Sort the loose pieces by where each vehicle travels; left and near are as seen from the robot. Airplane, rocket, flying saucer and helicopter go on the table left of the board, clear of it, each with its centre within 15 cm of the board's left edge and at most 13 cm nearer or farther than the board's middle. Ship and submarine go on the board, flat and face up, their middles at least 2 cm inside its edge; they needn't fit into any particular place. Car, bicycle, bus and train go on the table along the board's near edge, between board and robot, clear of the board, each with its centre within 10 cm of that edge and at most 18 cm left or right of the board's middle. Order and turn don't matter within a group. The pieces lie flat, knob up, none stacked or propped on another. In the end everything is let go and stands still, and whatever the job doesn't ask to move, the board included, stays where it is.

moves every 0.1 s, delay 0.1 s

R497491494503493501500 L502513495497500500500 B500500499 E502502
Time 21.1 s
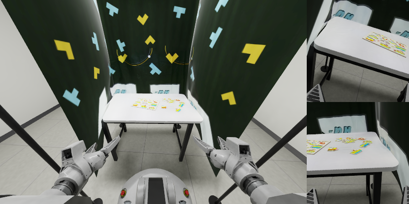C531 R571607335502536593600501497119e548565173 L440612333501540592595471512119e455564171 E500530

R493482488506486501500 L503526489494501500500
R496479486505483502500 L504534485492501501500e477494495
R498478489503482503500e536506499 L504534484491501501500e470493495
R496477499499482503500e556521509 L507533484491502501500
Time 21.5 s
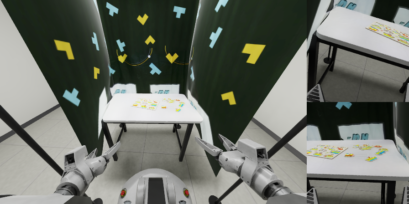C531 R569600331483530594599504517119e555564172 L440621329501546589595472514119e451563170 E500530

R492477507495482502500 L506533483492502501500
R483481518492483500500 L505532482492501500500e482494498
R476483527491484498500 L503530482492501501500e480494498
R482488522495489497500 L503520488495501501500
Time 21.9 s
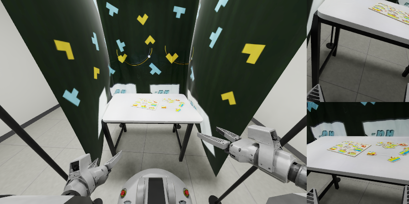C531 R566592334461537584592510538119e581575182 L442633323502556583596475515119e445561169 E500530

R484494523497491495500e553511551 L503518489495501500500
R481498527496493495500e552507559 L502518488495501500500
R479498531496492494500 L502521486494501501500e488496500
R486497520498494496500 L502514490496500501500e488496500
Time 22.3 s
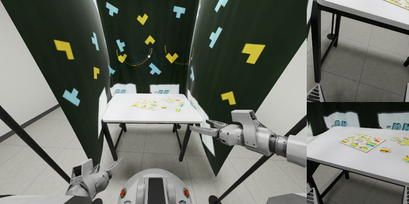C531 R558590344453545576587509548119e604582204 L443639318502561579596476516119e442561169 E500530

R487499521498495496500 L504514490496501500500
R480504525496495496500 L503516488496501500500
R479502531497494495500 L503520485495501500500
R489499522499496496500e523480535 L502514489496500500500
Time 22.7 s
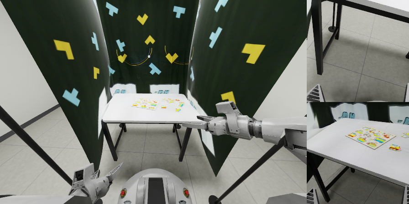C531 R551592353450551570584508554119e616580225 L444645314503565576596477516119e439560169 E500530

R489500521498497496500e522475533 L501514489496500501500
R480506524496497496500 L502516486495501501500
R479504530497497494500 L502520483494501501500
R489497523500498495500 L501514489496501501500
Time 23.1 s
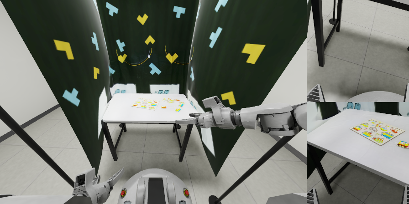C531 R543595361449557564581507558119e624571241 L445651310503569572596479516119e438559169 E500530

R489499523501499496500 L502513488496501501500
R481508524499500497500e507477533 L502516485495501501500
R481505531500500496500e506472542 L502519482494501500500
R490489528504500498500 L501513488496500500500
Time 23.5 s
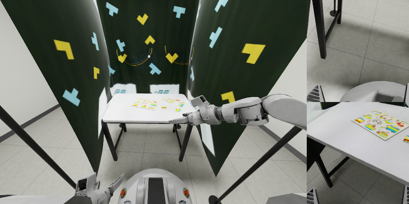C531 R535602367450563560580506560119e628562254 L446656305503573568597480516119e438559169 E500530

R492486531505500498460 L501512488496500501500
R484507526501500498460 L502515485495501501500
R480498537503500498460e469538546 L502518482495501501500
R483491527503499499460e474531533 L501512487497501501500
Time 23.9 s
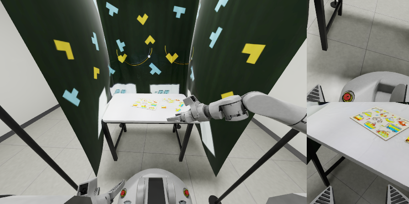C531 R531605376453564560580503560070e626562267 L447661300503577564597482517119e437559169 E500530

R482501520501498499464 L501511487496501501500
R483514522499498497489 L501513485495501501500
R479514526499498497500 L502516482495501501500
R486504520 L501512488496501500500
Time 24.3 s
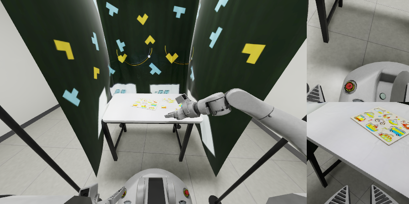C531 R524609385453566559579501562030e615572279 L447666295503580560597483517119e437558169 E500530

R486507519500497497500 L501511487496501501500
R485518521499495495500 L502512485496501501500
R480517524499494495500e480494530 L502515480495501501500
R487508517500496497500e490491521 L500511486496500501500
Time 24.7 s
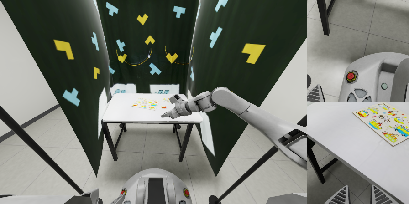C531 R518616392454570555575497566030e607574289 L448670290504583556597485516119e436558168 E500530

R489505521499494495500 L501513482495501501500
R487516524496490491500 L502517476493501501500
R490508519497493493500 L502514480494501501500
R494500516497493493500 L501514479495501501500
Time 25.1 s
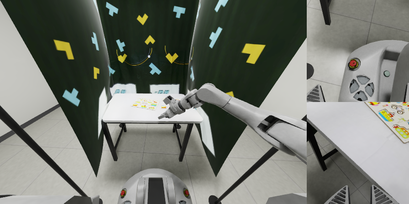C531 R513623399455576548568494573030e601569299 L449675283503587550598487516119e436557168 E500530

R498510510494489489500e484467531 L502518474493502501500
R502503509493488488500e482458534 L502520469492502501500
R505491512495489488500 L502519468492502502500
R508489504494489489500 L502518466492502502500
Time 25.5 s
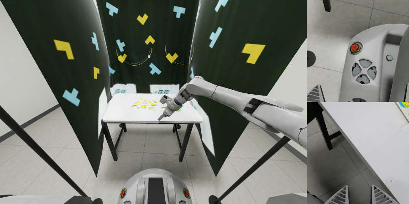C531 R514630400462587532555493583030e594558310 L450681273503591542598489515119e436557168 E500530

R510489496492488489500 L502517466491502501500
R516486490492489488500 L501517466491502501500
R517483488493491489500 L501515468492502502500
R511486493497494493500 L500510479495502502500
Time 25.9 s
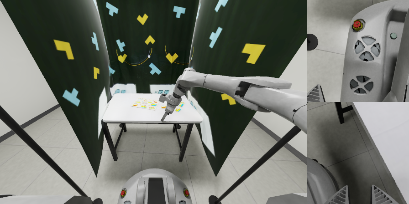C531 R520628395474595515540497592030e588544318 L451688260503595532599492514119e435556168 E500530

R509488495498497495500 L500506485497501501500
R510492489497497495500e500481503 L500505487497501501500
R511492490498498495500e501481502 L499505487497501501500
R507490493499498497500 L499504489
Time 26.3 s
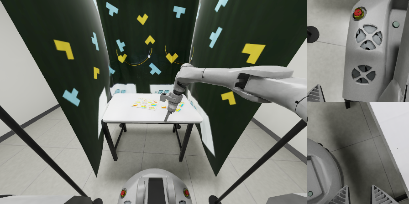C531 R525625391481598509535498593030e587537320 L451690255502596528599494513119e435556168 E500530

R505494492498499497500 L499504491498501500500
R506497492498499497500 L500503493
R505497494 L500502494498501500500
R505497496499499498500 L501502495
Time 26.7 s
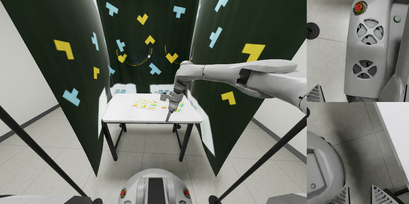C531 R527623388484598507534499594030e587532320 L451691252502597525599495512119e434555168 E500530

R506498496e500489501 L501501496
R505498497499500498500e500488501 L500501497
R502495500 L500502496499500501500
R500496499 L500502496
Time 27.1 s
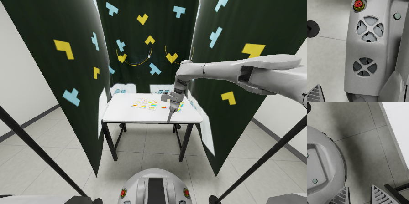C531 R530623386487599505533500594030e588530320 L451692251502597524599495512119e434555168 E500530

R500499498 L500501497
L499501498
L499501498
L499501498
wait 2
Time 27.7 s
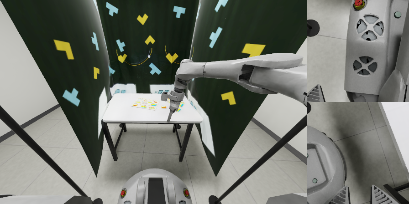C531 R529622386487599505533499594030e588529320 L451692250502597524599495512119e435555168 E500530

hold
B505501500
B510503500
B515504500
B518505500
B520506500
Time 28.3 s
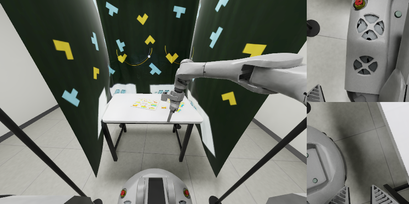C531 R529622386487599505533500594030e588529320 L451692250501597524599496512119e435555168 E500530

B521507500
B521507500
B521508501
B521508501
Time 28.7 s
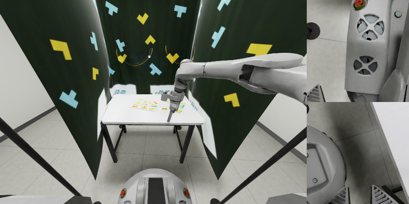C530 R530621389487599505533500594030e588528323 L451691253501597524599496512119e435554171 E500530

B521508501
B521507500
B521507500
B521507500
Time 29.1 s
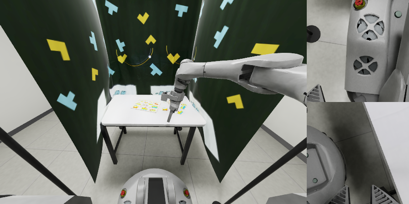C530 R531620388487599505532500595030e590527323 L454690252501597524599496513119e438553170 E500530

B521507500
B521507500
B521508501
B521508501
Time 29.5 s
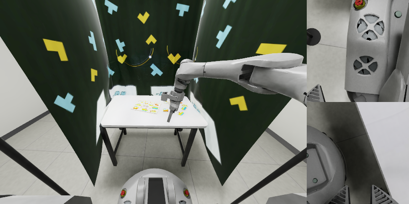C530 R527618390487599505533500594030e586525325 L449688254501597524599496512119e433551172 E500530

B521508500
B521507500
B521507500
B521507501
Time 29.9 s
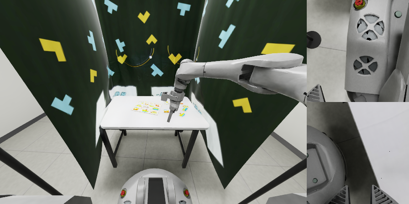C530 R529618384487599505532500595030e588525319 L452688248501597524599496513119e436551166 E500530

B521507501
B521508500
B521508500
B521508501
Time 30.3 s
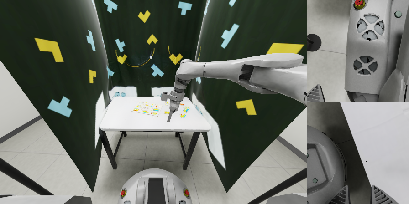C530 R529621387487599505533500595030e588528322 L451691251501597524599496513119e436554169 E500530

B521507501
B521507501
B521507500
B521507501
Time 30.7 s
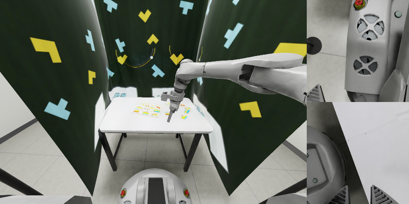C530 R528621387487599505532500595030e587527322 L451691251501597524599496513119e435554169 E500530

B521508501
B521508500
B521508500
B521507501
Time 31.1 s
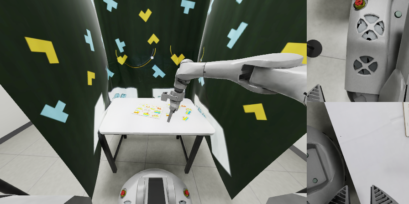C530 R530618388487599505532500595030e589525323 L453688252501597524599496513119e437551170 E500530

B521507501
B521507501
B521507501
B521508501
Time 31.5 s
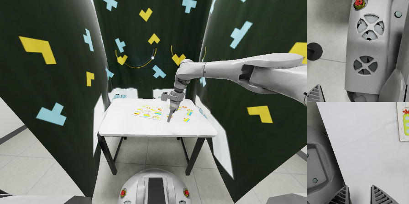C530 R530619387487599505532500595030e589526322 L452690251501597524599496513119e437553169 E500530

B521508501
B521508500
B521507500
B521507501
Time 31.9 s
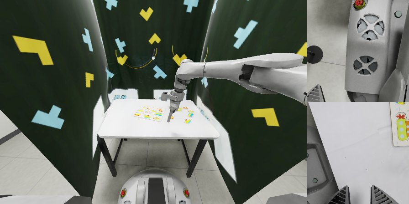C531 R528619387487599505532500595030e587526322 L450689251501597524599496513119e435552169 E500530

B521507501
B521507501
B521508501
B521508501
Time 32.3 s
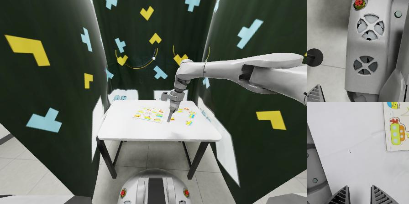C530 R532618388487599505533500594030e590525323 L453688253501597524599496512119e437551171 E500530

B521508501
B521507500
B521507500
B521507501
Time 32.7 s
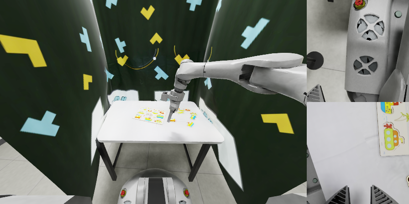C531 R529623389487599505533500594030e587530323 L450693253501597524599496512119e434556171 E500530

B521507501
B521508501
B521508501
B521508501
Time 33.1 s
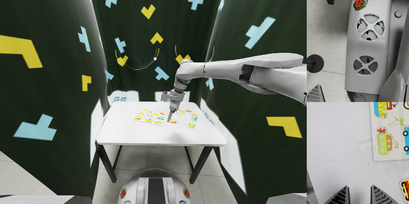C530 R530617391487599505532500595030e589524326 L452687255501597524599496513119e437550173 E500530

B521508501
B521507501
B521507501
B521507500
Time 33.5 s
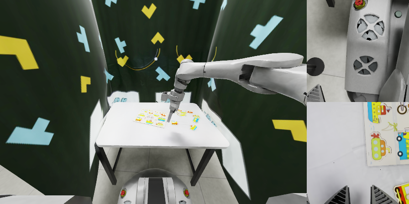C530 R531620388487599505532500595030e589527323 L453690252501597524599496513119e437553169 E500530

B521507500
B521507501
B521508501
B521508501
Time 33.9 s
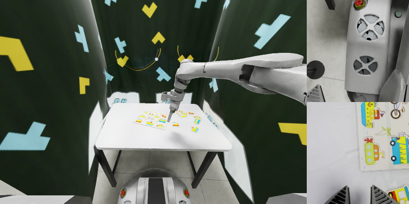C530 R531620387487599505533500595030e589527322 L453690251501597524599496513119e437553169 E500530

B521508501
B521507501
B521507501
B521507501
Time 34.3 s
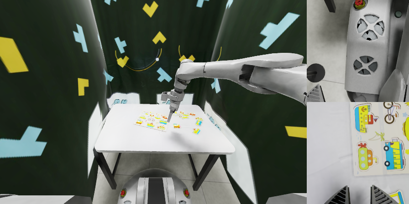C530 R530621388486599505532500595030e589528323 L453691251501597524599496513119e437554169 E500530

B521507501
B521508500
B521508500
B521508501
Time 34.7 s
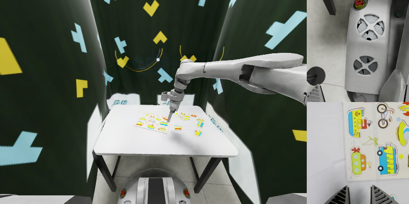C531 R529621386487599505533500594030e587528320 L450691250501597524599496512119e434554168 E500530

B521507501
B521507501
B521507501
B521507501
